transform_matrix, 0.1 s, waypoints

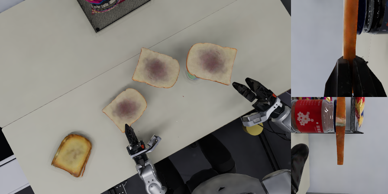R 281 -202 246, 91 40 -1, 0 1 100, 83. L 318 172 92, 100 -4 -3, -3 1 -100, 4. Camera 339 91 986, 5 -2 -100, -45 -90 0
right matrix: -0.405 0.005 0.914 0.281 0.914 0.009 0.405 -0.202 -0.006 1.000 -0.008 0.246; gripper: 0.083
left matrix: -0.044 -0.033 0.998 0.318 -0.999 0.009 -0.044 0.172 -0.008 -0.999 -0.034 0.092; gripper: 0.004

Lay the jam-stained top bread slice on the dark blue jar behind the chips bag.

right matrix: -0.405 0.017 0.914 0.273 0.914 0.000 0.405 -0.204 0.007 1.000 -0.015 0.249
left matrix: -0.059 -0.014 0.998 0.320 -0.998 -0.002 -0.060 0.163 0.003 -1.000 -0.014 0.091; gripper: 0.000
